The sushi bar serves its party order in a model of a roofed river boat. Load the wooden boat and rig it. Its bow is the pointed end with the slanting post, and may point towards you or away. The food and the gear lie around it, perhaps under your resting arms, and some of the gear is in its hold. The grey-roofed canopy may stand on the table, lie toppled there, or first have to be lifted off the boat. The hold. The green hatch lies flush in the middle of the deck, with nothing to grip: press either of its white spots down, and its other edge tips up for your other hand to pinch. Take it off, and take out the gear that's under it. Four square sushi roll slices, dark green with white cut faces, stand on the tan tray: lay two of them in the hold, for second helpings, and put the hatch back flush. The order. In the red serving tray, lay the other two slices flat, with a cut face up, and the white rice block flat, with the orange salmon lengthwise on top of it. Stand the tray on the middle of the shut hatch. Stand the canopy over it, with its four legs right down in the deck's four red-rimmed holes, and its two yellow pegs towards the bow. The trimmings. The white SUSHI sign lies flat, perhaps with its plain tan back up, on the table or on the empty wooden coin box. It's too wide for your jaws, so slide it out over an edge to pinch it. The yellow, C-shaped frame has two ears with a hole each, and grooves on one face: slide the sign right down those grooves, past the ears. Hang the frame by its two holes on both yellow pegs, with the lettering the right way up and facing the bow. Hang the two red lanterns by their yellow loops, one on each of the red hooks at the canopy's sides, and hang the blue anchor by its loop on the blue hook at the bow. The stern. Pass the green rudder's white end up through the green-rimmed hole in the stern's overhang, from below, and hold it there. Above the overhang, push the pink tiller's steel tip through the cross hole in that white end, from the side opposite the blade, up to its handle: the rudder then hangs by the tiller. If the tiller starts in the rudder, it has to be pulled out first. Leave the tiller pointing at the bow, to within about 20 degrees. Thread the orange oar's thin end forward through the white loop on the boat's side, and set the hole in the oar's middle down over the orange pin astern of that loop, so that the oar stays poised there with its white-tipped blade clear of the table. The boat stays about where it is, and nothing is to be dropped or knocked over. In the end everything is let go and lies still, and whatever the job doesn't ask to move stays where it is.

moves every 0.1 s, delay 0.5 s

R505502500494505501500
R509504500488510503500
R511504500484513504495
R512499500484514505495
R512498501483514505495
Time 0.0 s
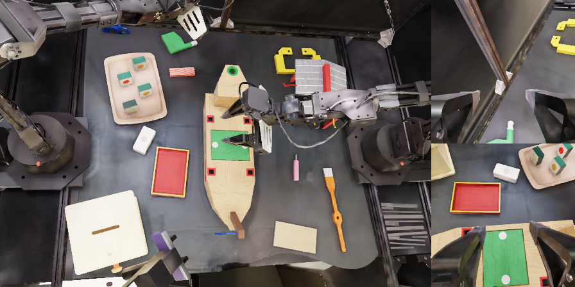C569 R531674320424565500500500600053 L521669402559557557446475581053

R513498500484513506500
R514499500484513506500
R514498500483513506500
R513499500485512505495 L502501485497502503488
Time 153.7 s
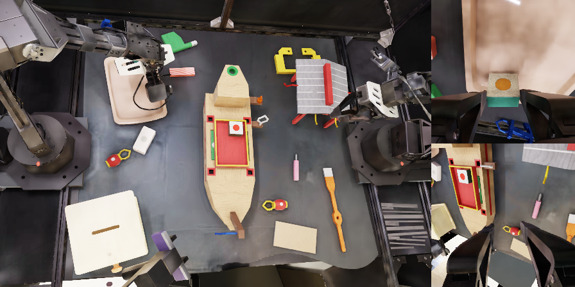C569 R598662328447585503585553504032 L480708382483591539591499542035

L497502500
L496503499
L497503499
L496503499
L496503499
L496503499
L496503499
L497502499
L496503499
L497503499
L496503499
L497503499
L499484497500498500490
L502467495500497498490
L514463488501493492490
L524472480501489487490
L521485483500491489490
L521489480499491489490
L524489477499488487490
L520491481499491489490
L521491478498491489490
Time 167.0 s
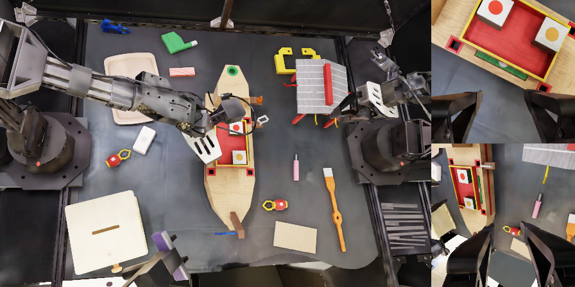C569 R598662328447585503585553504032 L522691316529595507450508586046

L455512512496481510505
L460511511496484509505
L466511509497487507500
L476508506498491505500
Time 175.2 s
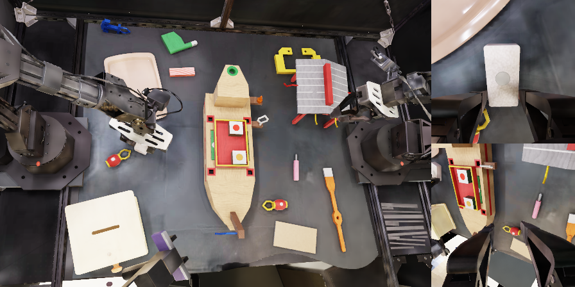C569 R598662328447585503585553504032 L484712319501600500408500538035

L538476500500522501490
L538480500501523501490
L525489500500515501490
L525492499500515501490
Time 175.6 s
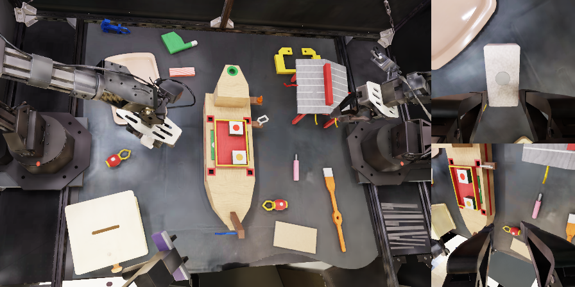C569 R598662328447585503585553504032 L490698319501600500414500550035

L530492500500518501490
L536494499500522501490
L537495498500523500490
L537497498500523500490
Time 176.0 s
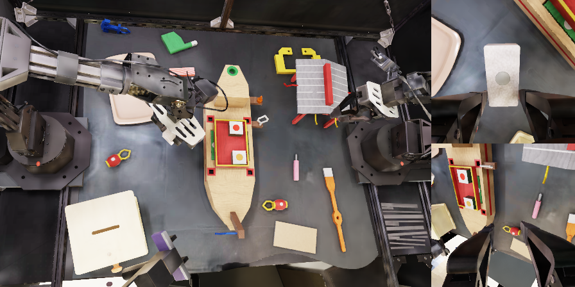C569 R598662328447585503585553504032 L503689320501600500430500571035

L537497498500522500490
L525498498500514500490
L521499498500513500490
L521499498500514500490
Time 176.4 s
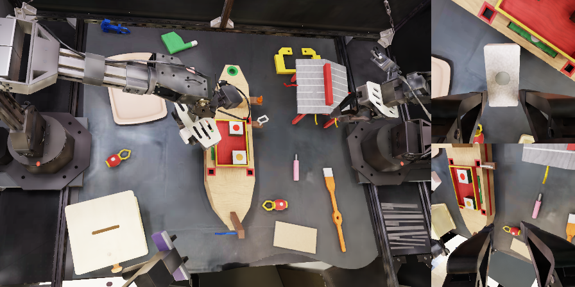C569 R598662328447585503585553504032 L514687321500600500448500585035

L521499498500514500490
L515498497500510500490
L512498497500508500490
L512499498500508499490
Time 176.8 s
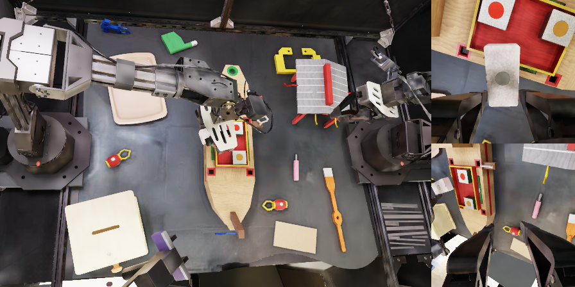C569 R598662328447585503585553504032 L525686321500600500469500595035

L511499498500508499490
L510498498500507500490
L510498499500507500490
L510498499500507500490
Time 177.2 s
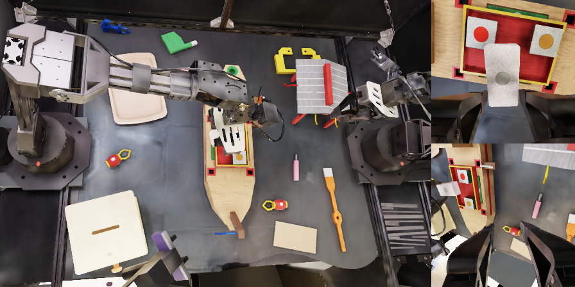C569 R598662328447585503585553504032 L531687321500600500482500598035

L509498498500506500490
L506498498500504499490
L504497498500503499490
L501497499
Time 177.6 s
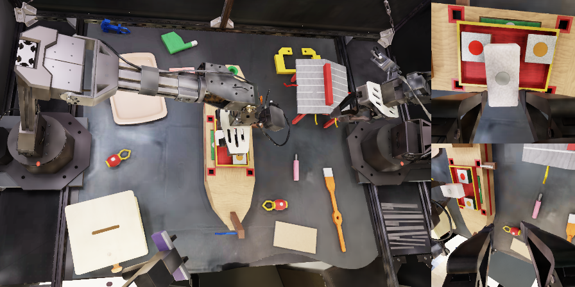C569 R598662328447585503585553504032 L535687321500600500490500600035

L502497498
L502496499
L501497499
L501497499
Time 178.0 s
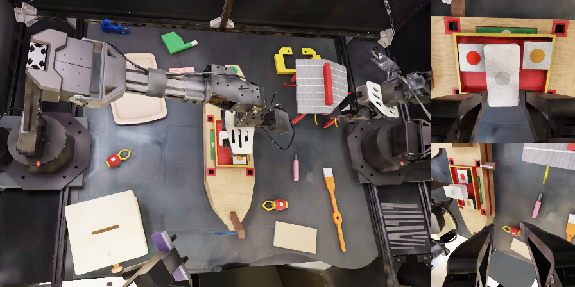C569 R598662328447585503585553504032 L537688321500600500495500600035

L500497499
L500497499
L501497499
L500498499
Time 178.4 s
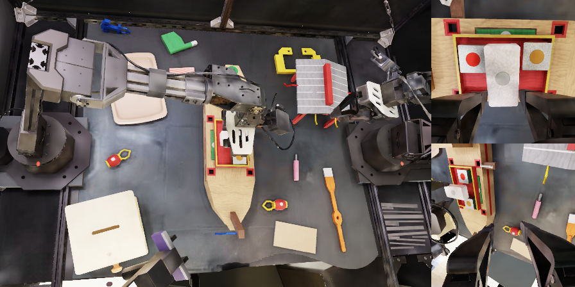C569 R598662328447585503585553504032 L538688321500600500496500600035

L500497499
L500498499
L501497499
L499505499500503500490
L498511499501504501490
L496515499501505501490
L495515498501504501490
L496513499
L497512500
L497510499
L496509499
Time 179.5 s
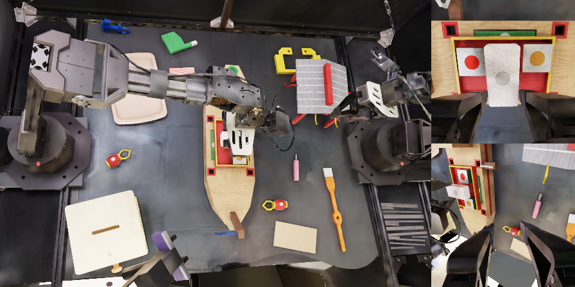C569 R598662328447585503585553504032 L538689321500600501498499600035

L497505499
L497502500
L499499500
L500497501500500500490
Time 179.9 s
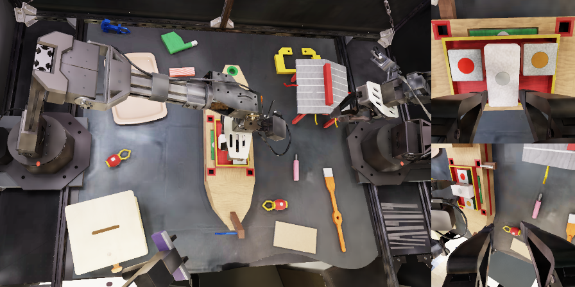C569 R598662328447585503585553504032 L538694320500600501500499600035

L500497501500500500514
L501496501500500499507
L501497501500500500505
L501497501
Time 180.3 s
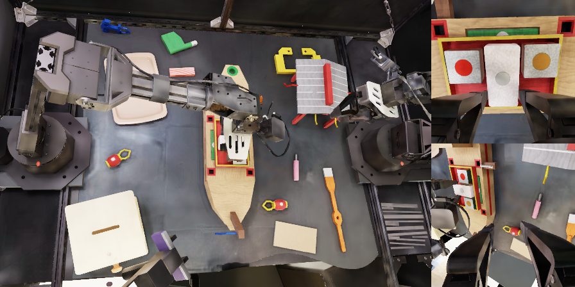C569 R598662328447585503585553504032 L538695320500600501500499600035

L501497501
L501497500
L501497500
L501497501
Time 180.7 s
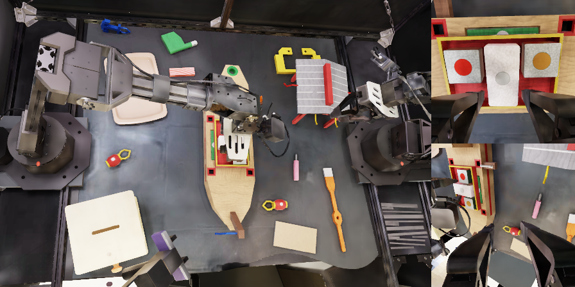C569 R598662328447585503585553504032 L538695320500600501500499600042

L501497501
L500497501
L500498501
L500497501
L500498501
L500497500
L500497501
hold
L500497501
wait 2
L500497501
L500491501
L500485501
L501480500
L501476500
L493479513
L485483526500498497500
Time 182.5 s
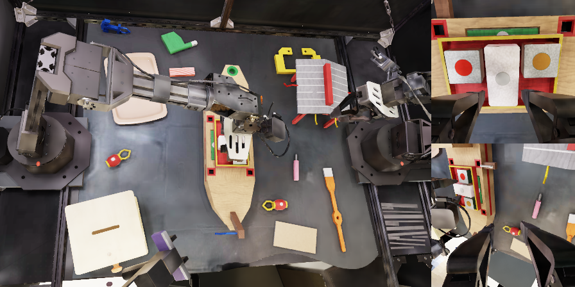C569 R598662328447585503585553504032 L538695320499600501500499600041

L478486537500497498500
L481492531500497499500
L480494529500497499500
L477496530
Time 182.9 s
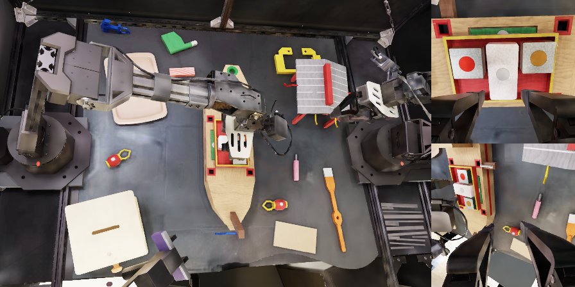C569 R598662328447585503585553504032 L538691320498600501501499600041

L474496535500498499500
L480498529
L481500529500497500500
L480503530500497500500
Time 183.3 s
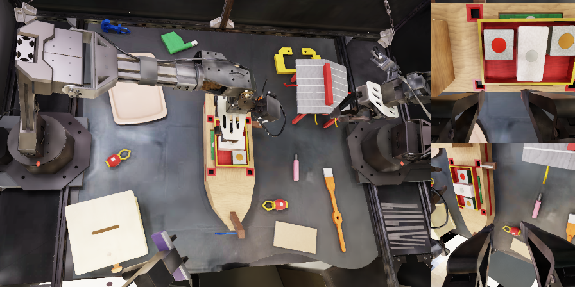C569 R598662328447585503585553504032 L532688330499600501498499600041

L478503535
L481502530
L484505530500497500500
L485508532
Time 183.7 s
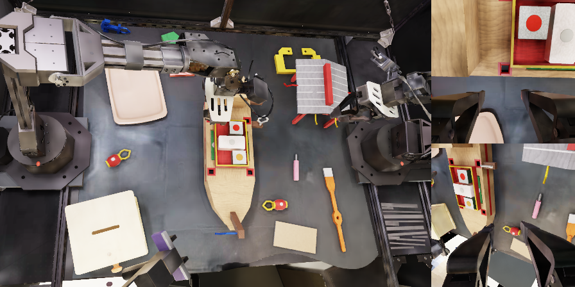C569 R598662328447585503585553504032 L525687340500600501496499600041

L484512537500497500500
L486510529500496500500
L488515528499497501504
L490518530499498502500
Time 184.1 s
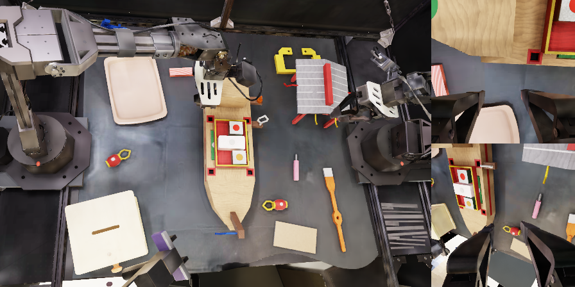C569 R598662328447585503585553504032 L520689350500600501493499600041

L489520534
L492514529
L495511525500498500500
L496511521
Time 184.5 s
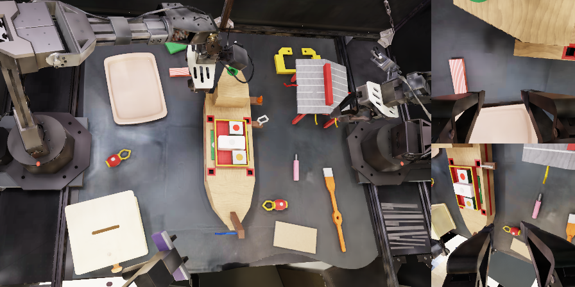C569 R598662328447585503585553504032 L516691361502600501489499599042

L496510519500499500500
L496509518
L496507515500498500500
L497506512
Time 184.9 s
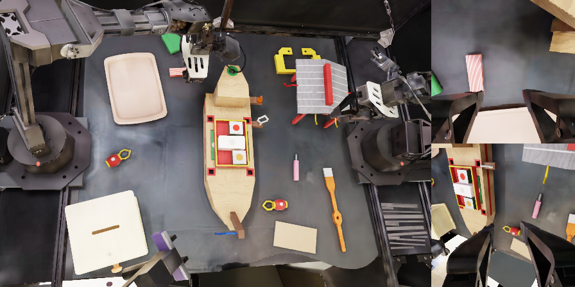C569 R598662328447585503585553504032 L512697370500600500487500599044

L498505511
L498505510
L498504510
L497504511
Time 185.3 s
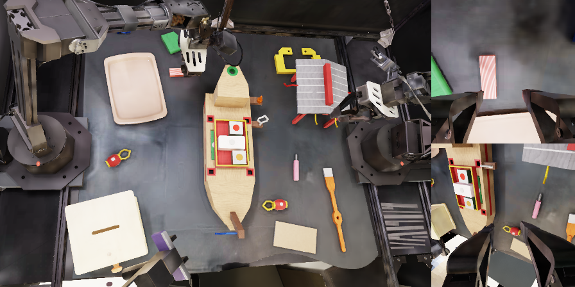C569 R598662328447585503585553504032 L511700376500600500486500599044

L497503509
L498501506
L499501503
L499500503
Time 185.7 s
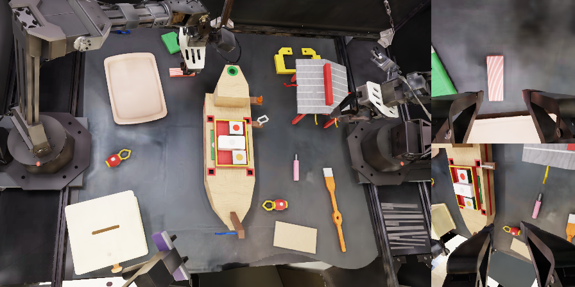C569 R598662328447585503585553504032 L511702379500600500485500599044

L499500502
L499500503
L498501502
L499500502
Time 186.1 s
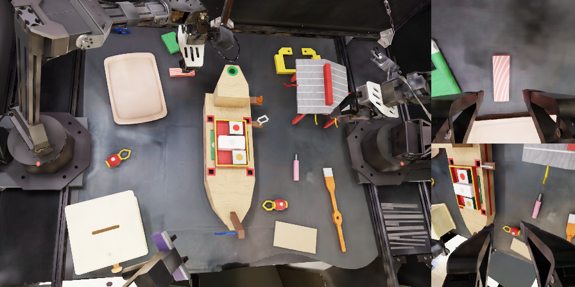C569 R598662328447585503585553504032 L510702381500600500485500599044

L499500502
L498500503
L499500502
L499500502
L500499502
hold
L498501502
hold
L499500502
L499500502
L499499502
L499500502
L497511501
L495519501
L493525499
L492523499
L493521498
L494517498
L494515498
L494513498
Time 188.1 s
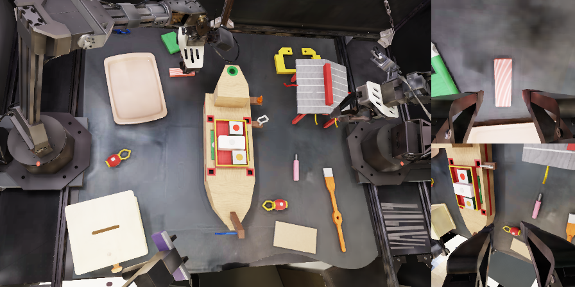C569 R598662328447585503585553504032 L511706382501600501485499599044

L494512498
L494508499
L494506498
L497502499
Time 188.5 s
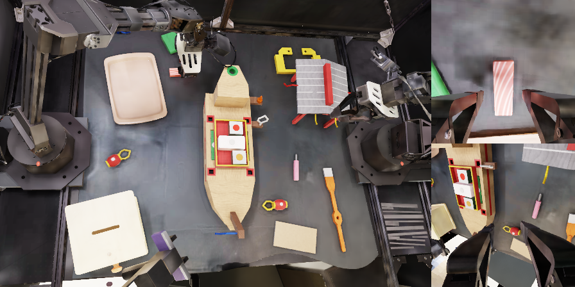C569 R598662328447585503585553504032 L510711382501600501485499599044

L499501499
hold
hold
hold
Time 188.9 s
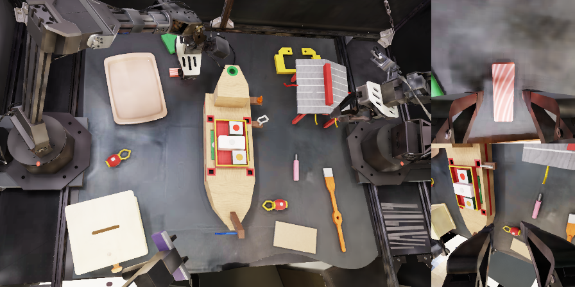C569 R598662328447585503585553504032 L510714382501600501485499599044

hold
L499499500500500499460
L500499500500500499460
L500499500500500499469
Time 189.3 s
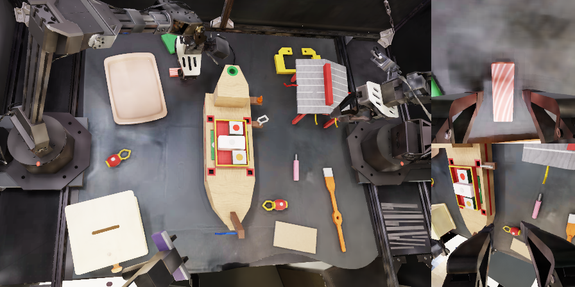C569 R598662328447585503585553504032 L510714381500600501485499599044

L498500500500500500478
L498499501500500500478
L498500500500500500478
hold
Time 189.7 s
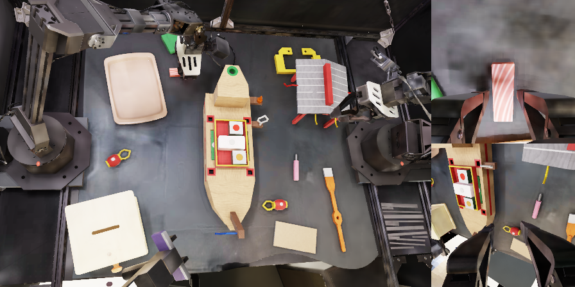C569 R598662328447585503585553504032 L510714381500600501485499599027

hold
hold
hold
hold
L498500500
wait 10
